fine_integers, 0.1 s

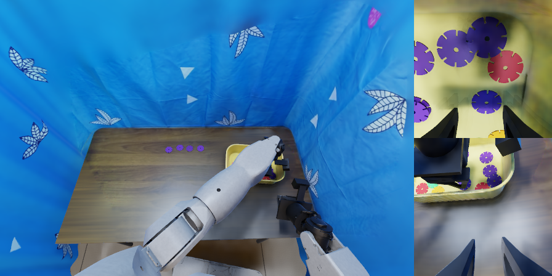R 401 -161 116, 64 16 -75, 9 -99 -14, 27. L 533 -84 29, 1 2 -100, -100 -7 -1, 44. Base. Head 10 58. Camera 147 69 844, 53 9 -84, 18 -98 0
40053,-16059,11639,-27964,-496,-10359,2668,53258,-8424,2938,-22850,21322,107,4401,0,0,0,1784,10043

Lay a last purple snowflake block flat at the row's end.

40068,-16067,11644,-27967,-493,-10363,2824,53047,-8762,2574,-22841,21397,89,4526,0,0,1,1785,10039
